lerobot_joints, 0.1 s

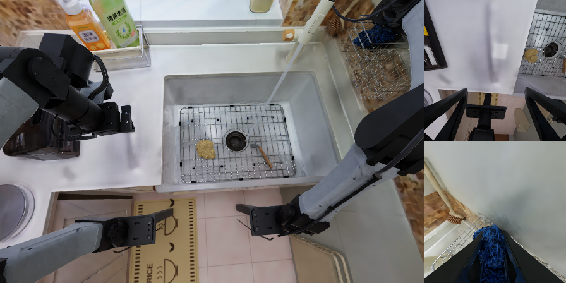R joints -23 121 119 -35 29 11, 500 -553 262, 44 -72 -53, -79 -59 14, 30. L joints -6 85 74 -75 -1 -12, 262 225 151, 6 1 -100, 11 -99 0, 96. Camera 77 -12 583, 31 -5 -95, -7 -100 3
{"right_j1.pos": -22.9, "right_j2.pos": 120.9, "right_j3.pos": 118.6, "right_j4.pos": -35.0, "right_j5.pos": 29.3, "right_j6.pos": 11.1, "right_grip.pos": 31, "left_j1.pos": -6.2, "left_j2.pos": 85.2, "left_j3.pos": 73.6, "left_j4.pos": -75.2, "left_j5.pos": -0.9, "left_j6.pos": -12.5, "left_grip.pos": 98}

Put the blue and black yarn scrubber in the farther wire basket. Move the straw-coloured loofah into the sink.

{"right_j1.pos": -22.9, "right_j2.pos": 121.5, "right_j3.pos": 118.4, "right_j4.pos": -35.8, "right_j5.pos": 28.3, "right_j6.pos": 10.9, "right_grip.pos": 25, "left_j1.pos": -5.8, "left_j2.pos": 83.1, "left_j3.pos": 72.9, "left_j4.pos": -75.8, "left_j5.pos": -0.8, "left_j6.pos": -11.8, "left_grip.pos": 98}
